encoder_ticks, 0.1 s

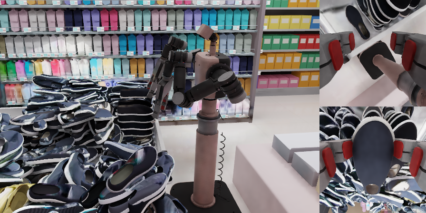R joints -19 109 -153 104 50 -132 96, 409 -157 399, 39 0 -92, -1 100 -1, 69. L joints -146 -107 132 -114 -51 132 -60, 357 107 361, 13 -34 -93, -54 -81 22, 85. Camera 525 1774 1015, -10 -93 -34, -99 10 0
1834,3291,306,3236,2619,541,3136,69,388,826,3555,747,1464,3551,1366,85

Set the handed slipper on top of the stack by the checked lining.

1831,3285,308,3243,2617,543,3132,20,389,837,3567,743,1459,3539,1361,86
